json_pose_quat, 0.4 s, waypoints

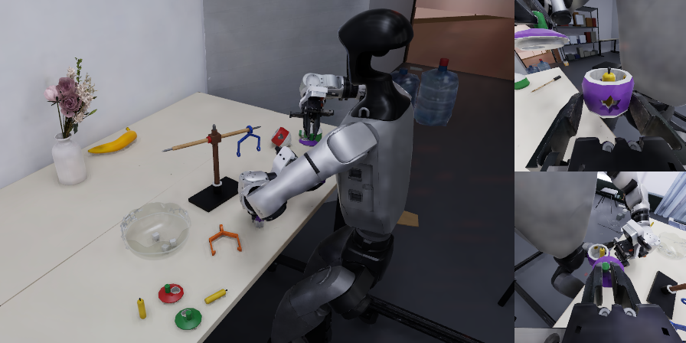R 175 -70 187, -43 79 -44, 84 53 13, 11. L 135 -9 105, -58 -81 -10, -81 59 -4, 60. Camera -264 889 718, 46 -72 -52, -84 -54 0
{"right": {"position": [0.175, -0.070, 0.187], "rotation": [0.435, -0.378, -0.759, -0.303], "gripper": 0.011}, "left": {"position": [0.135, -0.009, 0.105], "rotation": [0.592, 0.324, -0.667, 0.316], "gripper": 0.060}}

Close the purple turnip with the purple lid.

{"right": {"position": [0.141, -0.039, 0.199], "rotation": [0.435, -0.287, -0.824, -0.221], "gripper": 0.000}, "left": {"rotation": [0.593, 0.324, -0.666, 0.316], "gripper": 0.045}}
